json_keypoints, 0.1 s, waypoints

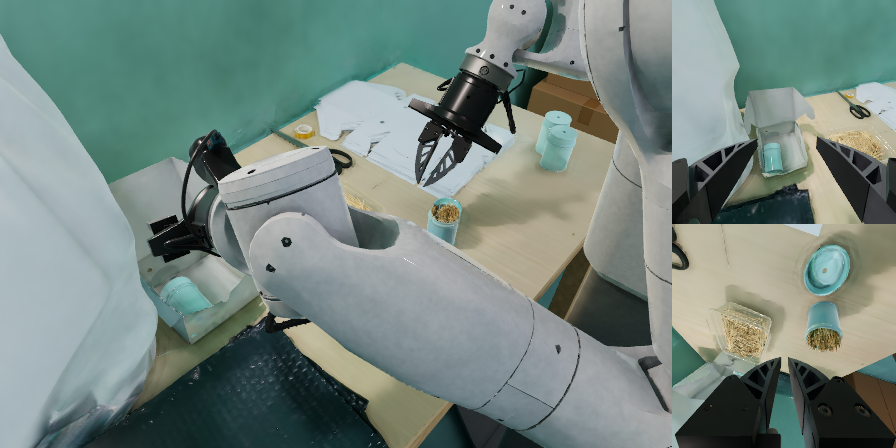R 298 -25 119, 7 60 -80, -95 -20 -24, 10. L 365 313 222, 80 -21 -57, -26 -97 0, 80. Camera -36 539 616, 49 -54 -68, -74 -68 0
{"right": {"points": [289.3, -97.0, 215.1, 311.9, -22.1, 123.0, 283.8, -28.1, 116.0]}, "left": {"points": [269.0, 337.9, 289.7, 351.8, 264.3, 221.7, 377.3, 361.0, 221.7]}}

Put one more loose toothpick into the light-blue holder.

{"right": {"points": [319.8, -37.8, 235.2, 343.7, 12.8, 128.2, 321.6, -2.4, 119.8]}}
